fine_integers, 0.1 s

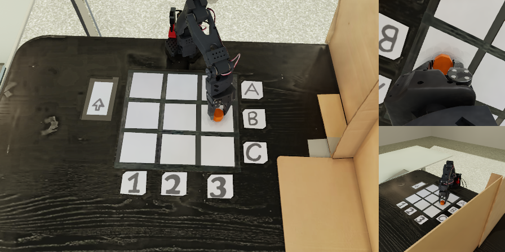R 216 121 18, 15 10 -98, 48 -88 -2, 29. Camera 744 71 795, -53 -3 -85, -10 99 3
21639,12060,1782,-29740,-7545,-2579,2940

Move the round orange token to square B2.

21783,11575,2506,-29773,-7428,-2595,1725
